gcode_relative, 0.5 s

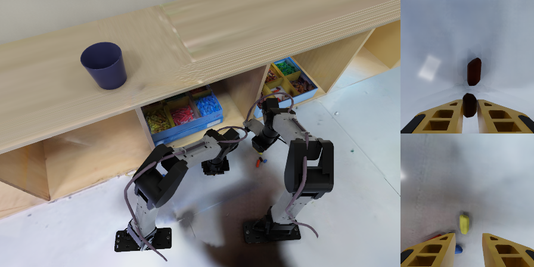R 325 -245 56, 9 2 -100, 63 -78 4, 22. L 231 -43 27, -3 -2 -100, 1 -100 2, 10. Camera -99 31 913, 50 -3 -86, -6 -100 0

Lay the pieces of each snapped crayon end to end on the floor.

T1 G91 G1 X-0.9 Y-0.4 Z-0.7 A0.0 B0.1 C0.1 S22.8
T2 G91 G1 X-0.8 Y-0.5 Z-1.1 A0.3 B0.0 C-0.1 S0.0
